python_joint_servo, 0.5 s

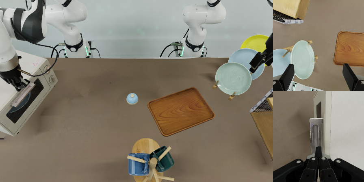R joints 8 0 -14 -109 -12 106 22, 546 -502 235, -5 -19 -98, -37 -91 20, 1. L joints -6 -8 10 -104 1 97 -17, 516 499 317, -1 0 -100, 41 -91 -1, 86. Camera 1052 -30 901, -59 3 -81, 2 100 2
right.servo_j([0.145, -0.002, -0.250, -1.895, -0.218, 1.854, 0.379])
right.gripper.move(0.001)
left.servo_j([-0.111, -0.142, 0.181, -1.815, 0.021, 1.700, -0.289])
left.gripper.move(0.086)

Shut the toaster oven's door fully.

right.servo_j([0.171, 0.030, -0.221, -1.705, -0.167, 1.672, 0.376])
right.gripper.move(0.078)
